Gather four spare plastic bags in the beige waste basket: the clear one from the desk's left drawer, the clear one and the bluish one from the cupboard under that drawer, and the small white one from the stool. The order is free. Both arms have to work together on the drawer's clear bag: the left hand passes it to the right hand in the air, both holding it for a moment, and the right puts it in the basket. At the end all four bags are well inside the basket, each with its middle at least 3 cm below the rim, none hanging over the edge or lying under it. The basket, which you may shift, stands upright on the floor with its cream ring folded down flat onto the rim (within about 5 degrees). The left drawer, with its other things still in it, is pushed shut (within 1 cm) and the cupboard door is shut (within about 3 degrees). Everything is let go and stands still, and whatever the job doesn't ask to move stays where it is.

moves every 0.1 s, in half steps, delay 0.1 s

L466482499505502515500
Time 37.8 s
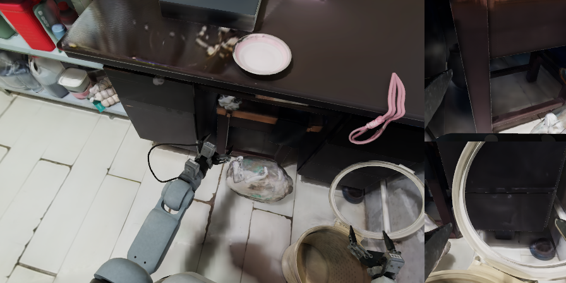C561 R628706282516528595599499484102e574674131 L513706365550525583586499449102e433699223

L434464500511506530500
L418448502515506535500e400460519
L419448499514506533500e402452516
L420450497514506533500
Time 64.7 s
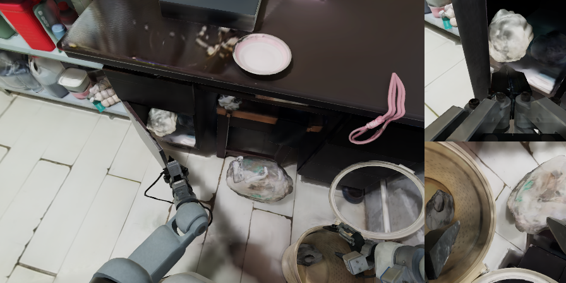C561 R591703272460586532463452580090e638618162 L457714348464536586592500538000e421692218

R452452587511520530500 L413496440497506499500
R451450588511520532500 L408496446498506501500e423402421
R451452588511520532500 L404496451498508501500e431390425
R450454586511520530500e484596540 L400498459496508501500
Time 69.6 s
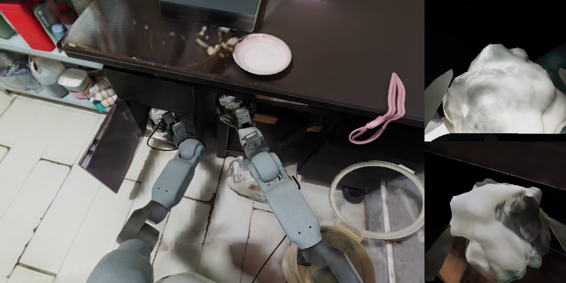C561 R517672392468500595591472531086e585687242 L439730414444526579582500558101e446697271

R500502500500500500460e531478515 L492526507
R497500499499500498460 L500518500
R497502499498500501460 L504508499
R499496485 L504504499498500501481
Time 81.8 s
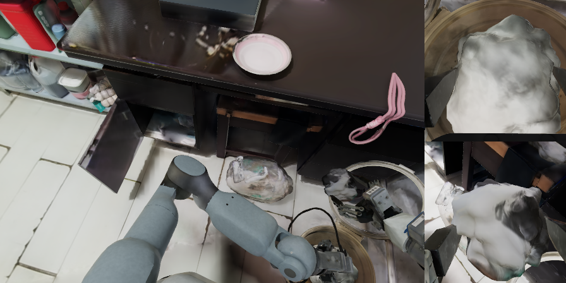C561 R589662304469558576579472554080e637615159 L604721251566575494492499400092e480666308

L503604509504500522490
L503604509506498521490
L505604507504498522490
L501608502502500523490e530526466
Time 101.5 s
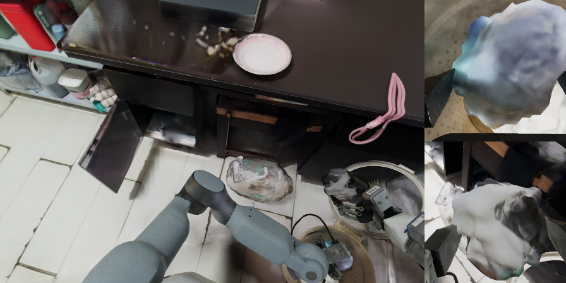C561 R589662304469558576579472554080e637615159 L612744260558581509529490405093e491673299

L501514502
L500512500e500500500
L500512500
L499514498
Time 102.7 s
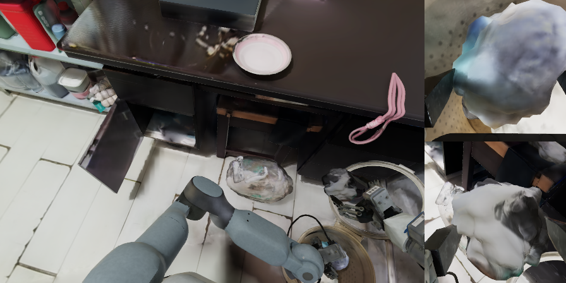C561 R589662304469558576579472554080e637615159 L613752260558581509529490405093e489677295

L499514498e499502498
L497514499e500500500
L497516497e500500500
L496520495
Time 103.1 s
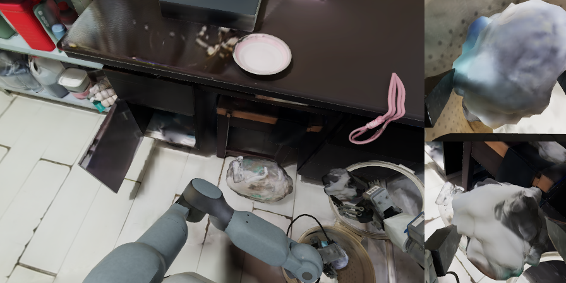C561 R589662304469558576579472554080e637615159 L613753261559580510529490405093e489678294

L500500500500500500490
L500500500
hold
hold
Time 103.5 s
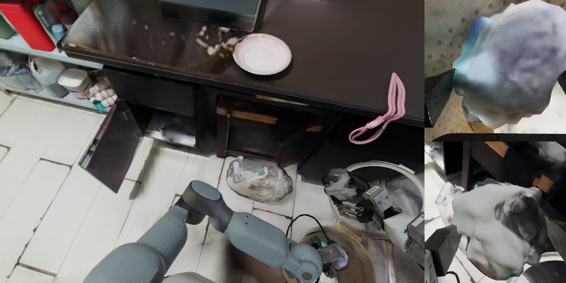C561 R589662304469558576579472554080e637615159 L613754261559580510529491405093e488679293

L500502500500500500514
L500502500500500500510
L500500500500500500508
hold
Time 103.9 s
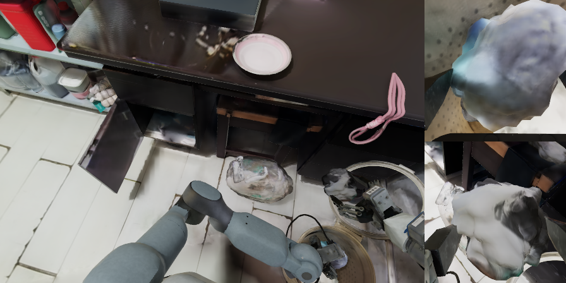C561 R589662304469558576579472554080e637615159 L613754261559580510529491405101e488680293

hold
hold
hold
hold
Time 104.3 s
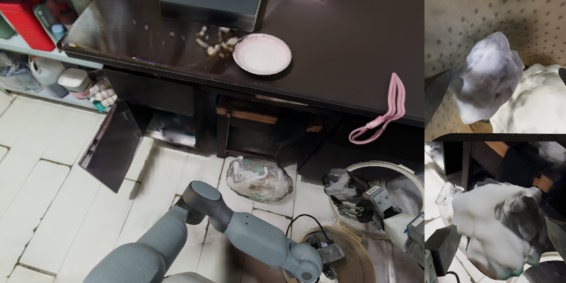C561 R589662304469558576579472554080e637615159 L613754261559580510529491405101e488680293

hold
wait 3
L495460498
L490422497
L494396496
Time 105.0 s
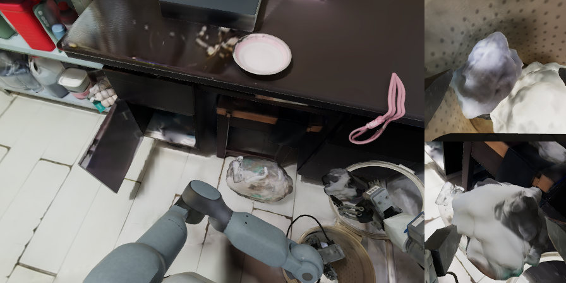C561 R589662304469558576579472554080e637615159 L612747261558581510529491405101e488678295

L493394498e505458538
L489396498e509448543
L489394504
L465406515503498497495
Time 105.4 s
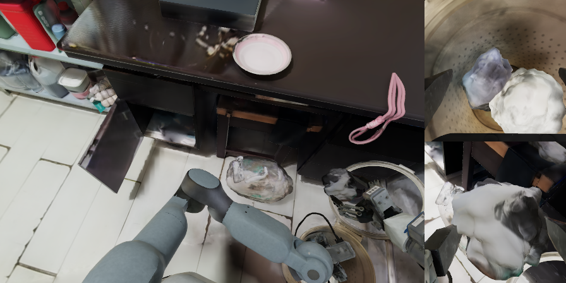C561 R589662304469558576579472554080e637615159 L609730260558581510529491405101e487672301

L446416528502494495495
L421444541502492495489e438448558
L411462549504490494491e422442560
L401476556508492497486
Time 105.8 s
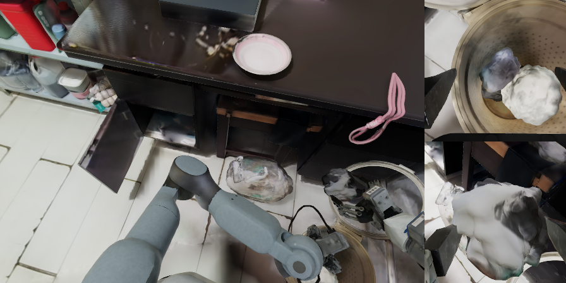C561 R589662304469558576579472554080e637615159 L597716268560579515535492407093e478665308

L399482549505492496490
L400480553505490496486
L399482551503488497490e388466514
L402480552504488494485e384462508
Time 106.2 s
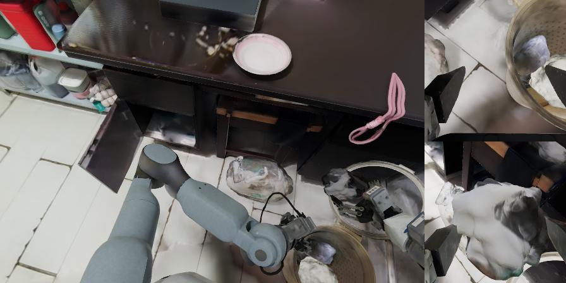C561 R589662304469558576579472554080e637615159 L577712280560577523542494409078e456659314

L400482553505490496490
L399484551505490496486
L402480554505490496490
L399482551503488497486
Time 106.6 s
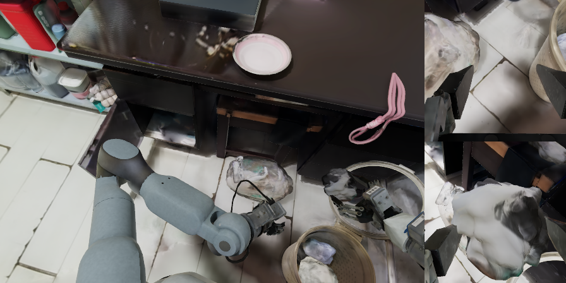C561 R589662304469558576579472554080e637615159 L556709293560574531549497413062e431651312

L401482555505488496490e367454443
L399486549505488496486e368450428
L393488547503488497490
R506534468489496498490 L393488540503488497487
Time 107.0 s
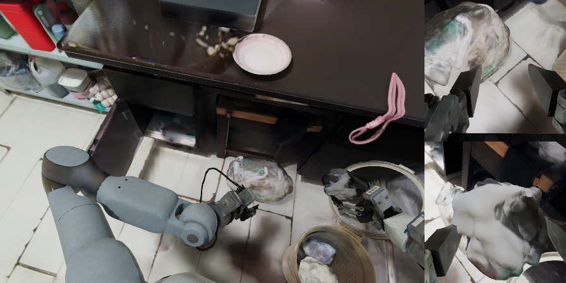C561 R589662304469558576579472554080e636614159 L536705304559570539556498417046e405640301

R511568435476490494490 L390490537503488497492
R514586421471490491490 L386496526501490497489
R515584423473490490490e487452488 L383498523504488499493
R512586421471490491490e490454495 L382502515504488499491
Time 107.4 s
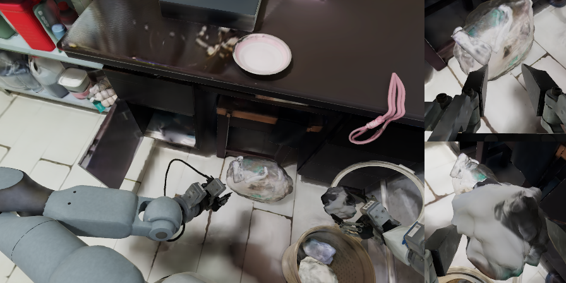C561 R591676289468571562573477564080e634607156 L511703313558566547563500422031e383620276

R512586419471490489490 L381504506501490497494
R512584421471490491490 L379508501500490500492
R512584421471488491490 L377510499500490500495e499390407
R513586423471490491490 L376512498502490499494e514392425
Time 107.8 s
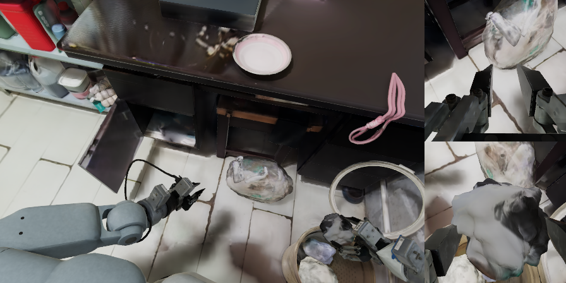C561 R593691275469583546567485573080e633602156 L491702314558564551567499426024e376602254

R512586426474492492490 L372514497503490501500
R503590442479492495490e514516521 L372516493501490502494
R497594456482494496490 L371514495501490502495
R492592477489498500490 L371512495503490501493
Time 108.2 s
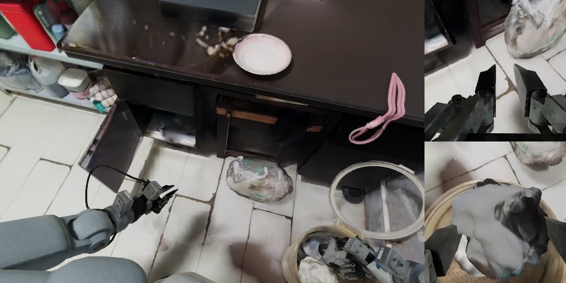C561 R595712261473592528561494579080e636607159 L464703313556562556571499430016e380583240

R487588492494500502490 L371512495503490501495
R487588500 L370514493500488500495e515468484
R487586505 L369512496502488499500e511480483
R487586507 L369512496503490501500
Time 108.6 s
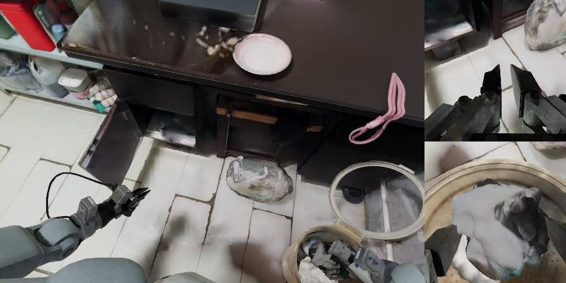C561 R593727261472592526560496580080e638620162 L444704312554559560575499434010e383577235

R487586505 L368510498503490501500
R487586505 L370508498503490501500e497514461
R489588504 L368508498503490501500e493524451
R494554502 L370504510504490501492
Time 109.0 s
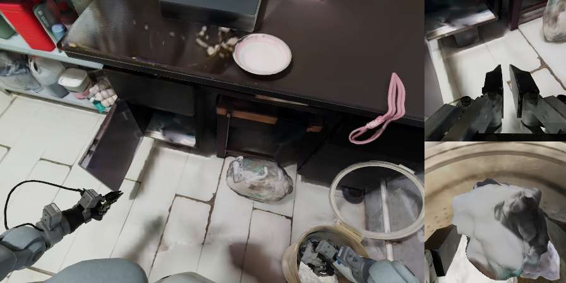C561 R591744263472592526561496579080e637635165 L420706310551558563578499438009e383578230

R497518497 L371502519503494501492
L373502524e484542478
L373502531e482554473
L394498559505496502500
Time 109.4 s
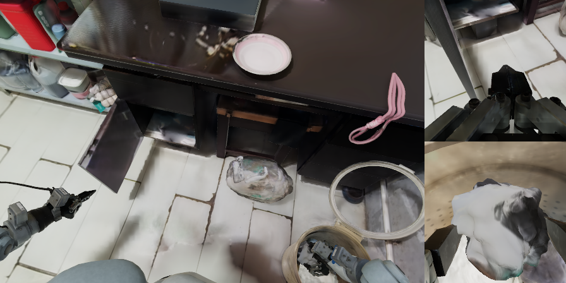C561 R590748263472593525561497579080e636640166 L396706313550558564580498439000e380584227

L414500580
L478498593
L525496599e490530519
L583494560504498499500e496512495
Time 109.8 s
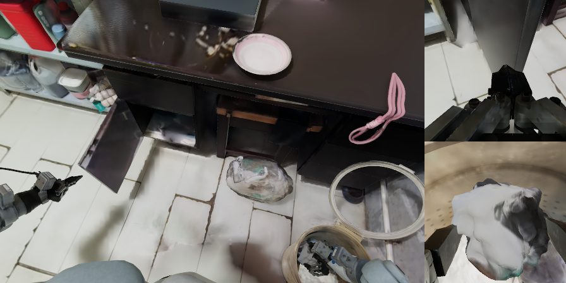C561 R590748263472593525561497579080e636640166 L385707330548558566581500441000e377592229

L612490524505496496500
L630496494504498492500
L633496493506498492500
L631498498504494494500
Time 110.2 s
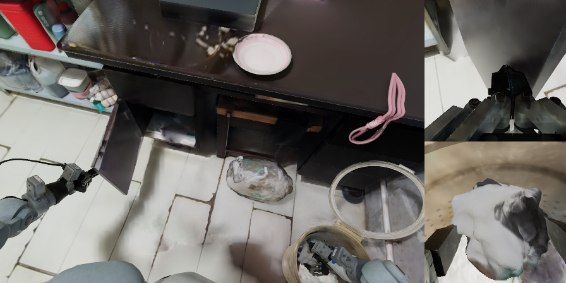C561 R590748263472593525561497579080e636640166 L408706334546554570583501444000e377592229

L628498503504494494500
L630498513506496492500
L629500522506496492500
L623496535506494494500
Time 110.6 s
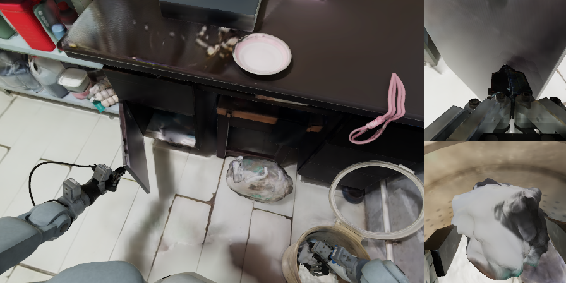C561 R590748263472593525561497579080e636640166 L428706337543551575586502449000e376595232

L620496544506494494500
L613496555506494494500
L607496562506492494500
L598496571506492494500
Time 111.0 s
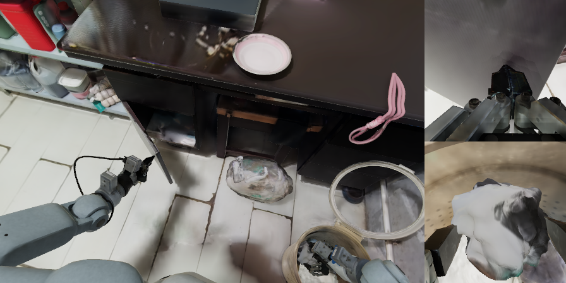C561 R590748263472593525561497579080e636640166 L449706347540546579589501455000e375605247

L591496578505492496500
Re505492507 L577496589505490496500
Re505490507 L567494597507490495500
L549494591508492497500
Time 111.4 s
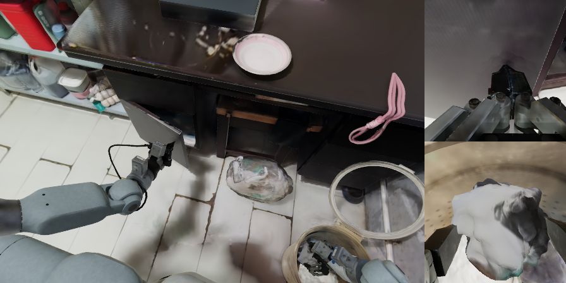C561 R590748263472593526561497579080e637640166 L467707363535542583592500461000e379616268

L540494581508492499500
L522498560506494500500
L514498544504496499500
L505500537
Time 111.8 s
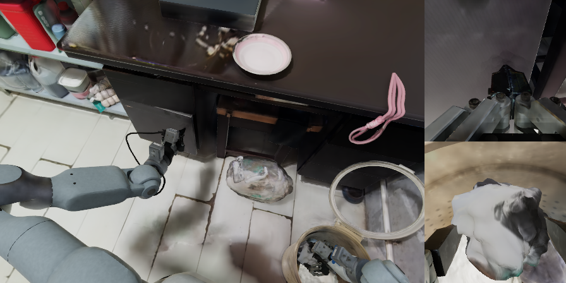C561 R590748263472593525561497579080e637639166 L475706377532538587594500465000e385622282

L508496533e509518514
L504496522e503514503
L497500510
L489494474500498500514
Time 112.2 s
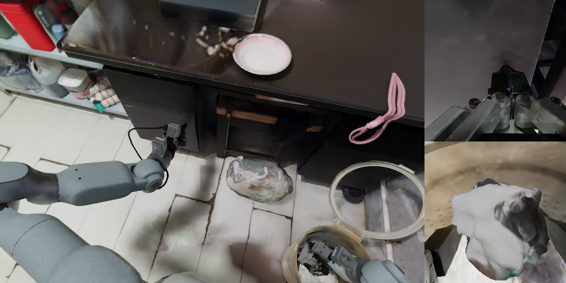C561 R590748263472593525561497579080e637639166 L476706382532538587594500466000e386623282

L481486447502498499513
L484486425499500498540
L484490421497500499540
L486486424497500499540
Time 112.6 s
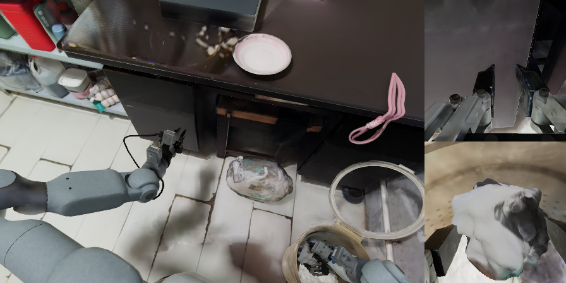C561 R590748263472593525561497579080e637639166 L473703372531537588594500467030e383621278

L486488424498500501540
L491494452498500501540
L500502481497500499538
L499500498499500498523
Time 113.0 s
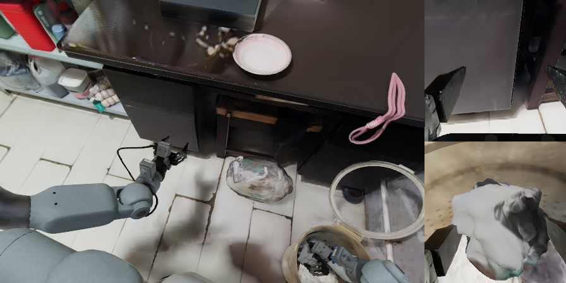C561 R590748263472593525561497579080e637639166 L470701361531537588594501467091e380617271

L499502498500500500510
hold
hold
hold
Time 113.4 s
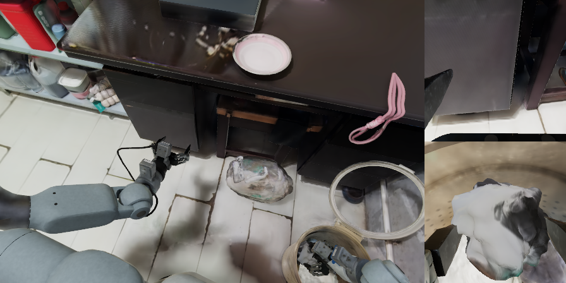C561 R590748263472593525561497579080e637639166 L470701361531537588594500467101e380617271

hold
R500506500
R500512500
R502514499
R502516499
R502518499
R499516498
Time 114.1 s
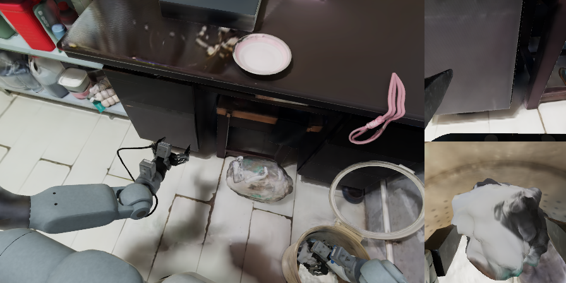C561 R590751263472592526561496579080e636641167 L470701361531537588594500467101e380617271

R499516498
R499518498
R501516497
R501516497
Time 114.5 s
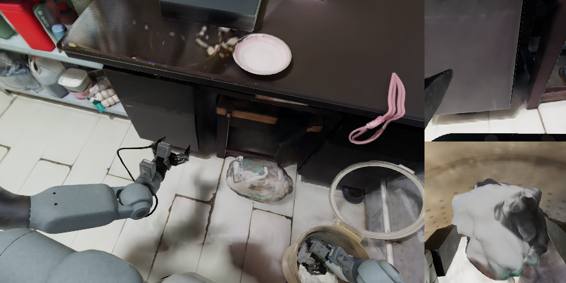C561 R590753263472592526561497579080e636642167 L470701361531537588594500467101e380617271

R501518497
R501518496
R500500500
R500500500
